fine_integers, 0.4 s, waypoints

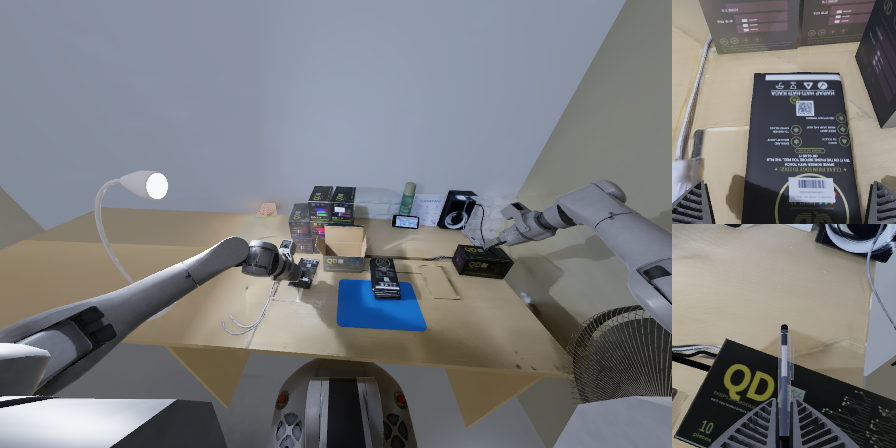R 495 -607 146, 54 1 -84, 18 -98 11, 8. L 432 181 41, 57 -10 -82, -17 -98 0, 110. Base. Camera -114 24 644, 84 0 -54, 0 -100 0
49486,-60727,14561,29519,3188,8594,802,43242,18129,4101,29345,-2557,9298,10996,0,0,0

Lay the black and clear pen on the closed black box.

49206,-60666,12551,29605,3104,8513,0,45010,16889,2499,29252,-2603,9405,11234,-1,0,-2
